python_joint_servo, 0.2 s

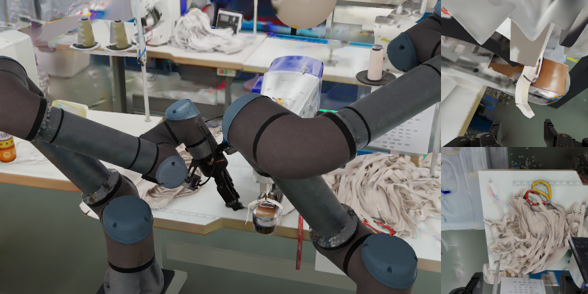R joints 44 -126 109 -94 -71 -42, 375 -371 429, 48 -1 -88, 1 100 -1, 88. L joints 35 -123 153 -147 -100 195, 250 96 139, 11 -45 -88, -95 -30 4, 52. Camera -1000 -196 945, 86 23 -45, 26 -97 0
right.servo_j([0.766, -2.198, 1.909, -1.646, -1.232, -0.728])
right.gripper.move(0.088)
left.servo_j([0.611, -2.148, 2.677, -2.560, -1.749, 3.407])
left.gripper.move(0.052)

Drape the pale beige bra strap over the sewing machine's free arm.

left.servo_j([0.677, -2.143, 2.641, -2.500, -1.808, 3.536])
left.gripper.move(0.053)
